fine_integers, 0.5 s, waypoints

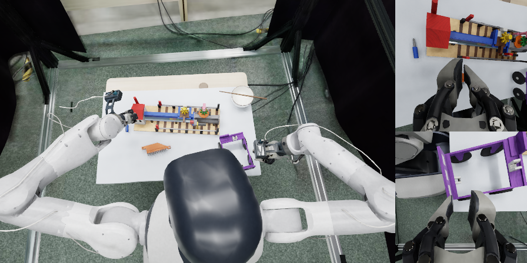R 257 -252 178, -4 64 -77, 100 -2 -7, 23. L 458 260 224, 55 -30 -78, 0 -93 36, 0. Camera 9 16 1235, 33 -2 -94, -5 -100 0
25675,-25167,17753,-18447,-17570,-5960,2252,45802,26010,22391,26657,1526,8002,0

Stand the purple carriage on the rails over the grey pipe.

22912,-24415,16953,-16051,-19006,-6177,2316,45762,26052,22442,26776,1463,7979,0
